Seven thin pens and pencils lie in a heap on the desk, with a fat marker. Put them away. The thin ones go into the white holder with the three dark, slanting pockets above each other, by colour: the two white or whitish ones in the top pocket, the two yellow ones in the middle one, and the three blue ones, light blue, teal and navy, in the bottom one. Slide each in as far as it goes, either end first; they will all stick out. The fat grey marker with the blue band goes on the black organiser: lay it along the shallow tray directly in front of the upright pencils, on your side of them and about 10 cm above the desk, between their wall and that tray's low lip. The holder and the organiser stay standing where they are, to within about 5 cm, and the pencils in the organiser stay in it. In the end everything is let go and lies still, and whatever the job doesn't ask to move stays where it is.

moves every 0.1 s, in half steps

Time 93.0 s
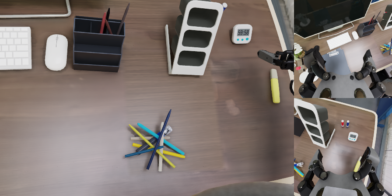C569 R617652347467560573591500541121e629643226 L426612295519557580597503475121e442620189

R487502491500494498460
R477504483501486496460
R457508471499478494460
R444512462500472490460
R444512462500474492460
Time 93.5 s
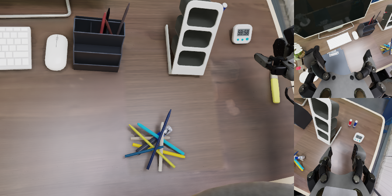C569 R608653341459561567583495555055e631642223 L426612295519557580597503475121e442620189

R446512463500476492460
R441514459500474492475
R442514462500474492489e523490486
R445516460500472492500e531488490
R441518458500468490500
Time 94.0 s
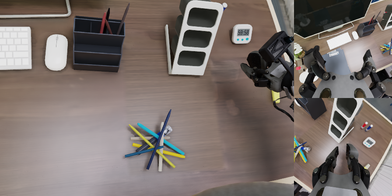C569 R594656332449565557567489573023e636640220 L426612295519557580597503475121e442620189

R454514466500476492500
R452514466500474490500
R445518460500466488500e542482515
R461512472500476492500e544480515
R467514473498474489500
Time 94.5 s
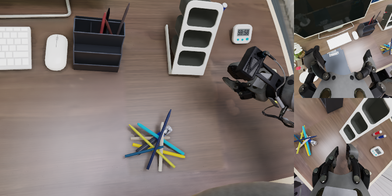C569 R582659323442569544547485587023e642637222 L426612295519557580597503475121e442620189

R455514469500466488500
R450516465500460488500
R451518468500462488500e549468551
R457518471501462486500e553462560
R467520471501460484500
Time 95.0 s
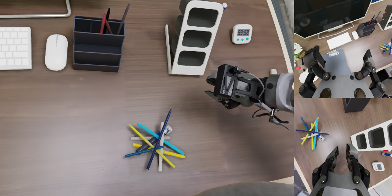C569 R569664314438575524514481597023e650632233 L426612295519557580597503475121e442620189

R466516475501460486500
R466514477500462488500e519472567
R469512482500462488500e520466571
R479516482501460484500
R478514485503462486500
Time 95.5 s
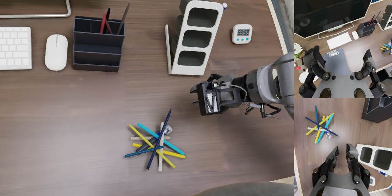C569 R562668307442582504481481596023e653627246 L426612295519557580597503475121e442620189

R475510485502462488500
R486514489503462484500e524406605
R491514494504462482500
R496512499504462482500
R491510496503460484500e478392600
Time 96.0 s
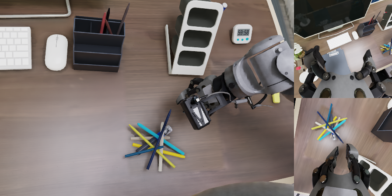C569 R555671301453587484444486582023e654606272 L426612295519557580597503475121e442620189

R494510499505460485500
R494508501505462485500
R494508501503462484500
R494508501505462485500e428410565
R497504505504476489500
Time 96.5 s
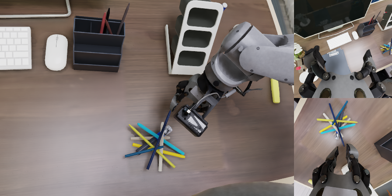C569 R554674298469591473421491561023e642584289 L426612295519557580597503475121e442620189

R498506502504476491500
R496510497502470490500
R496506497502476490500e440450527
R496506499502474490500e434454523
R496508499502466488500
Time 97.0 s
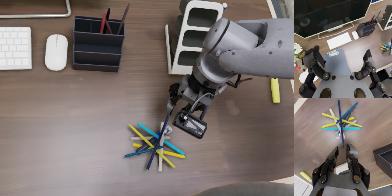C569 R553676297484593468408498539023e629574296 L426612295519557580597503475121e442620189

R496506501502476490500
R498502500501492496500e476486505
hold
hold
hold
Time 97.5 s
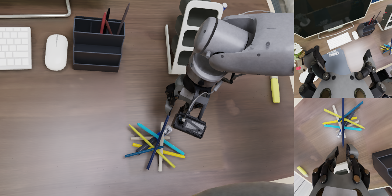C569 R553676298489594468405500532023e622571297 L426612295519557580597503475121e442620189

hold
R499512496
R497522493
R498536491e473500505
R498546491e464500505
R503542495
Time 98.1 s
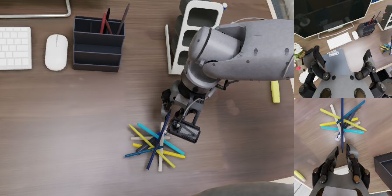C569 R552683296489594468405500532023e618572298 L426612295519557580597503475121e442620189

R503532496
R503522496e473492503
R502514498e469480502
R504506503500500498477
R501502504500500498477
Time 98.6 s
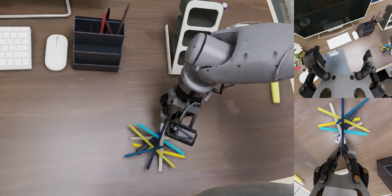C569 R552687295489594467405500532011e614571299 L426612295519557580597503475121e442620189

R501500504502500500489
R502500502502500500495
R502500500500500500495
R502500502500500500495
R502490502
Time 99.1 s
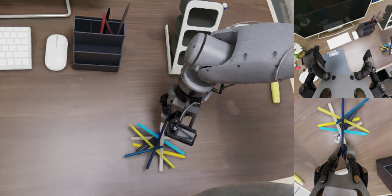C569 R552687295489594468405500532006e613571299 L426612295519557580597503475121e442620189

R502482502
R500474502498512498495e492464498
R500470500496522497495e493458496
R505478503499528496495
R505486503497534495495
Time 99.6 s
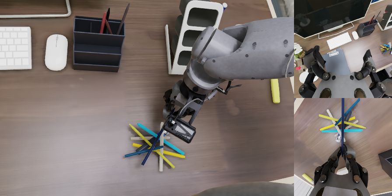C569 R552681295485593468413503548006e614564298 L426612295519557580597503475121e442620189

R506488501495538495495
R505488503495540495495
R507488504495538495495e511476494
R509488504497538495495e511474494
R511488504497538495495
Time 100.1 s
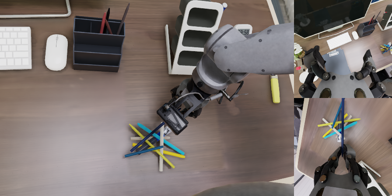C569 R553678296478593470436509576006e618560297 L426612295519557580597503475121e442620189

R512486502495538495495
R513486505495538495495
R511486504495540495495
R512486502495540495495
R512486502496538497495e536494491
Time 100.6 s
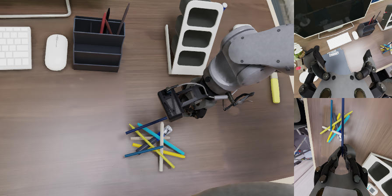C569 R555675298472593475468516593006e623556295 L426612295519557580597503475121e442620189

R512490502496530497495e534498493
R506490501496522499495
R500492502500512500495
R498496500
hold
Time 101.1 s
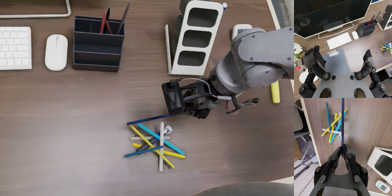C569 R556674298470593478481517597006e627555294 L426612295519557580597503475121e442620189

hold
hold
R500496502498506500495
R502494502498514500495
R505490505496526497495
R509488504495534495495
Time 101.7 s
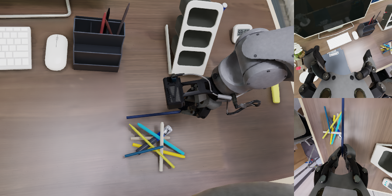C569 R557673299468593480495520598006e629555293 L426612295519557580597503475121e442620189

R511488506495538495495
R511486506495538495495
R513486507497538495495e537504487
R513488505496538497495e539506488
R508486502494538499495
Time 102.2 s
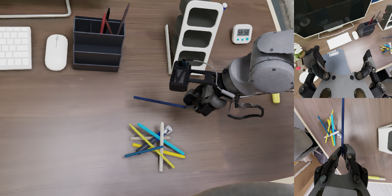C569 R560670301467594488531523592006e636554290 L426612295519557580597503475121e442620189

R509488504495538497495
R509488506495538497495
R509488504495538497495
R509490506495538495495e529512488
R507490506496538497495e531516488
